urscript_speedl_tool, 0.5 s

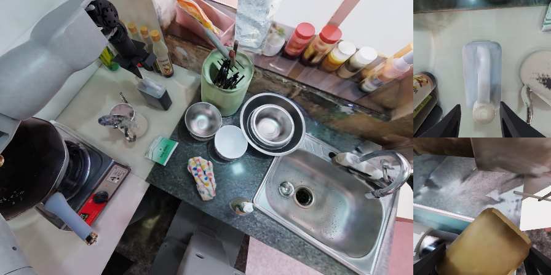R 768 617 17, 14 85 51, 94 5 -33, 75. L -244 517 414, 15 99 -8, -48 1 -88, 39. Camera 741, -1 96 29, 100 1 0

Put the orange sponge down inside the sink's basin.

speedl(in_tool([-0.110, -0.039, -0.017, -0.06, -0.02, 0.05]), a=5) # right
rq_move(57) # right
speedl(in_tool([0.000, 0.000, 0.000, 0.00, 0.00, 0.00]), a=5) # left
rq_move(142) # left
